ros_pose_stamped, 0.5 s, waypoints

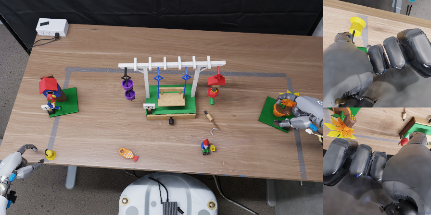R 439 -345 275, 11 48 -87, -97 25 2, 65, tips -54 -127 238, -52 -203 238, -20 -146 137, 1 -146 132, 19 -154 122. L 306 519 62, 40 -45 -80, 73 68 -2, 43, tips -38 144 234, -37 197 235, -8 146 136, 12 148 130, 31 153 121. Camera 26 25 1133, 43 2 -90, 5 -100 0
right_pose: {position: {x: 0.4388, y: -0.3448, z: 0.2747}, orientation: {x: -0.589, y: 0.768, z: 0.162, w: 0.193}}
right_gripper: {position: 0.0655}
right_thumb: {thumb_x: -0.0540, thumb_y: -0.1274, thumb_z: 0.2379}
right_index: {index_x: -0.0516, index_y: -0.2035, index_z: 0.2376}
right_middle: {middle_x: -0.0203, middle_y: -0.1457, middle_z: 0.1371}
right_ring: {ring_x: 0.0006, ring_y: -0.1462, ring_z: 0.1316}
right_little: {little_x: 0.0195, little_y: -0.1537, little_z: 0.1220}
left_pose: {position: {x: 0.3060, y: 0.5194, z: 0.0615}, orientation: {x: 0.376, y: 0.870, z: -0.136, w: 0.290}}
left_gripper: {position: 0.0428}
left_thumb: {thumb_x: -0.0375, thumb_y: 0.1442, thumb_z: 0.2340}
left_index: {index_x: -0.0370, index_y: 0.1975, index_z: 0.2354}
left_middle: {middle_x: -0.0078, middle_y: 0.1461, middle_z: 0.1362}
left_ring: {ring_x: 0.0124, ring_y: 0.1479, ring_z: 0.1305}
left_little: {little_x: 0.0310, little_y: 0.1535, little_z: 0.1207}

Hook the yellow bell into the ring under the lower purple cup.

right_pose: {position: {x: 0.4382, y: -0.3623, z: 0.2781}, orientation: {x: -0.563, y: 0.779, z: 0.182, w: 0.208}}
right_gripper: {position: 0.0674}
right_thumb: {thumb_x: -0.0539, thumb_y: -0.1276, thumb_z: 0.2379}
right_index: {index_x: -0.0514, index_y: -0.2031, index_z: 0.2377}
left_pose: {position: {x: 0.3059, y: 0.5194, z: 0.0615}, orientation: {x: 0.376, y: 0.870, z: -0.136, w: 0.290}}
left_gripper: {position: 0.0420}
left_thumb: {thumb_x: -0.0376, thumb_y: 0.1441, thumb_z: 0.2340}
left_index: {index_x: -0.0372, index_y: 0.1979, index_z: 0.2355}
left_middle: {middle_x: -0.0079, middle_y: 0.1462, middle_z: 0.1361}
left_ring: {ring_x: 0.0125, ring_y: 0.1478, ring_z: 0.1306}
